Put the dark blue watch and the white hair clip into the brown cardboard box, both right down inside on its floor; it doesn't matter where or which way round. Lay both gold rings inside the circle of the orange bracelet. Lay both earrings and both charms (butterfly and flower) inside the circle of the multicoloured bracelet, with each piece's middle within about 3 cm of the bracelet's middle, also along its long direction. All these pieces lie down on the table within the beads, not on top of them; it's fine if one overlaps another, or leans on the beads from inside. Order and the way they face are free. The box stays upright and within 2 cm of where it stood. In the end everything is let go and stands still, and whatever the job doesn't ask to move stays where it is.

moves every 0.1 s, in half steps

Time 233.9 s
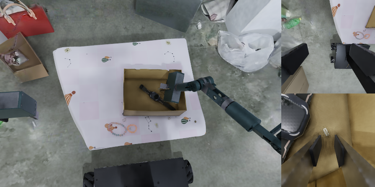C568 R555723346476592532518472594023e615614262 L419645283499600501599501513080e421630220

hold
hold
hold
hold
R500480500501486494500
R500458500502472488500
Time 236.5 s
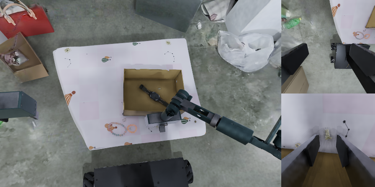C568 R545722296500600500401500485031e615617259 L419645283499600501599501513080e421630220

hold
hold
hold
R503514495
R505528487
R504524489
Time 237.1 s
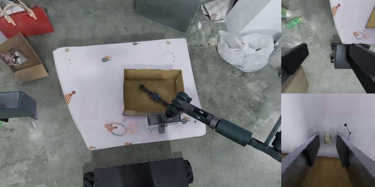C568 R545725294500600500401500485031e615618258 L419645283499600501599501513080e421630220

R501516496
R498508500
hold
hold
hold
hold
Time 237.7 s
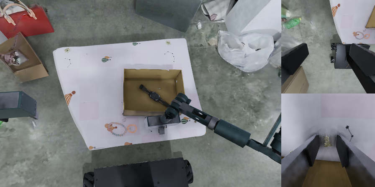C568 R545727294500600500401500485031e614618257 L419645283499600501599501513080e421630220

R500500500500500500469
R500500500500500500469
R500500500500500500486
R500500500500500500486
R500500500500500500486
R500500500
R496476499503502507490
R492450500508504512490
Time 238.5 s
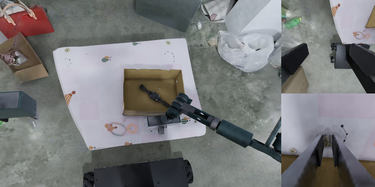C568 R543723294496600502401496485014e616619257 L419645283499600501599501513080e421630220

R447456497512504521490
R397468493515506528490
R372480488514508530490
R364488486514506530490
R362490484512506529490
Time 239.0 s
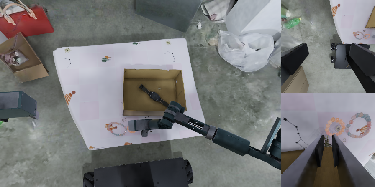C568 R516717292472595516404474489014e612621252 L419645283499600501599501513080e421630220

R360490483512506529490
R368500485512506531490
R377510485512506531490e423500449
R429528489507504524490e448504457
R472540488505502517490
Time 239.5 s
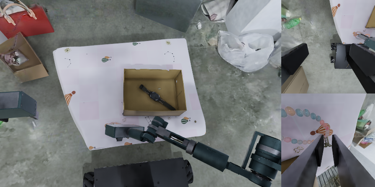C568 R488719290449582528414450490014e596621242 L419645283499600501599501513080e421630220

R498530498503502507490
R501510496
hold
hold
hold
R500502500
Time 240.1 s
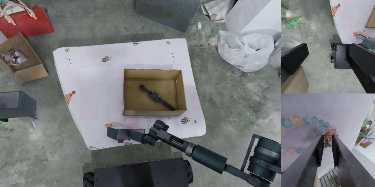C568 R489723289449581528414450490014e595622241 L419645283499600501599501513080e421630220

R500506502
R500504502500500500514
R500502500500500500507
hold
hold
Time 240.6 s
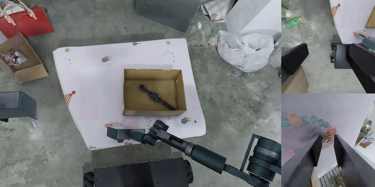C568 R488724289449581528414450490022e595622241 L419645283499600501599501513080e421630220

hold
hold
R510488500497502493500
R520474502495502487500
R555470511493502484507
R591478517491502482507
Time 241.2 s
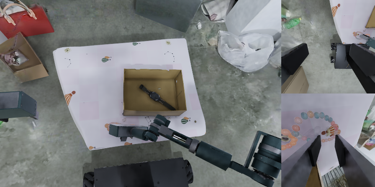C568 R496718290457587524410458493027e602623244 L419645283499600501599501513080e421630220

R614490521494502480500
R618494522494502480500
R622496521494502480500
R620494523493502482500
R620496521493502482500
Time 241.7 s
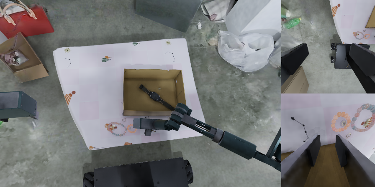C568 R527717295474595519403474498028e622625250 L419645283499600501599501513080e421630220

R622496521493502482500
R622496521494502480500
R622496523494502480500e562494509
R610508521492502480500e542496505
R598520518492504480500
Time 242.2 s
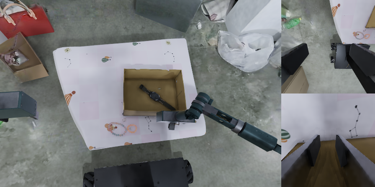C568 R557717300492599512400492501028e636623254 L419645283499600501599501513080e421630220

R555530509493504482500
R518538504497502487500
R500524498
R496506497
hold
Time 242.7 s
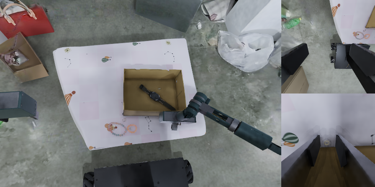C568 R562723300500600509400500502028e633623255 L419645283499600501599501513080e421630220

hold
R504512509498490500500
R506524520498480500500
R507522516500488500500
R502516502
R500508498
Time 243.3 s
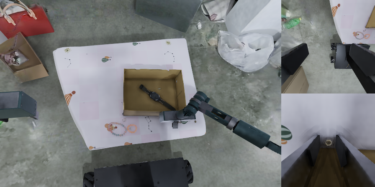C568 R563727303499600509400500493028e632622255 L419645283499600501599501513080e421630220

hold
hold
hold
R500500502
R498502502
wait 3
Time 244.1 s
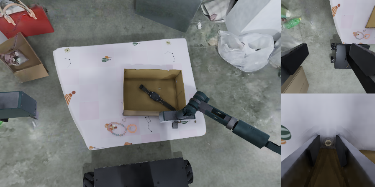C568 R563727303500600509400500492028e631622255 L419645283499600501599501513080e421630220

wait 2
R500498500
R500498500500502500472
R500500500502502500472
R500500500500500500491
R500500500500500500491
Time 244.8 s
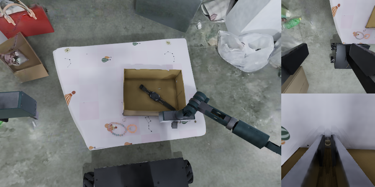C568 R563727303499600509400500493010e631622255 L419645283499600501599501513080e421630220

R500498502500500498491
hold
hold
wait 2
R500480488500512502491
R501458478501522504491
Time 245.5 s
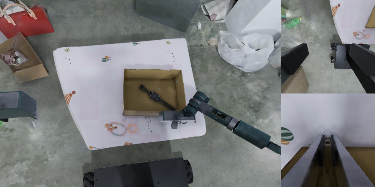C568 R562724302499600510400499499010e632623255 L419645283499600501599501513080e421630220

R490440467501546506490
R480428459498568510491
R460444467498576512491
R446464475498582512491
R431482478497584514490
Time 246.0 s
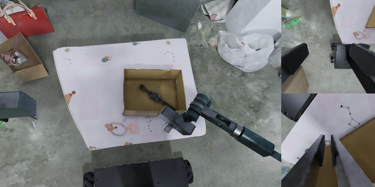C568 R554711294496599510422491563010e632626249 L419645283499600501599501513080e421630220

R426492483497584514491
R424496484493584513490
R421498486493584513491
R421498486493584513491
R422498484493584513491
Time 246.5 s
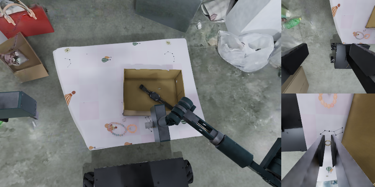C568 R535710291493599510493490599010e613629240 L419645283499600501599501513080e421630220

R422500484491582513491
R424502484491582513491
R429508489491584513491
R432514492489584514491
R447528497489578512491
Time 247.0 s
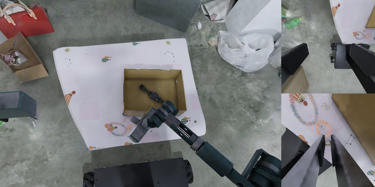C568 R517713289489599510567500574010e594626233 L419645283499600501599501513080e421630220

R460542504490574510490e458470518
R478544506490554508491e476472530
R495538515495534505491
R500520508498516502491
hold
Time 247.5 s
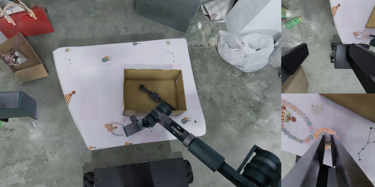C568 R514722290487599508589508544010e588621236 L419645283499600501599501513080e421630220

hold
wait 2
R498504500502500502491
R496506499503500505491
R498506502505500505491
R500508500503500505491
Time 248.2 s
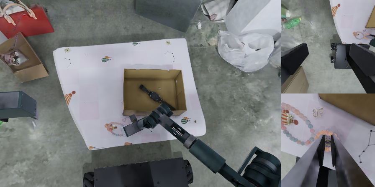C568 R513722290484598511589510545010e589622235 L419645283499600501599501513080e421630220

R500506498501500504514e518504510
R500504500500500502507e517500518
R505502505
hold
hold
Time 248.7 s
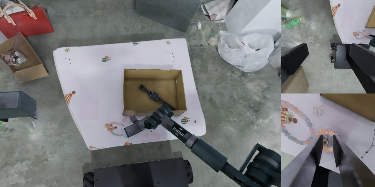C568 R513723290482598511589511545018e592623236 L419645283499600501599501513080e421630220

hold
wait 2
R502480490498514500500
R504460480496526501500
R539452479491540502511
R575450481487554503511
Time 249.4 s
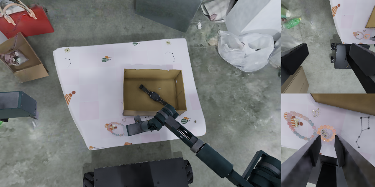C568 R518714287484598510597513522026e598628231 L419645283499600501599501513080e421630220

R606472493489548502500e591546474
R620494504492538500500e599538484
R630504513494534499500
R627502510494536501500
R629504510494536501500
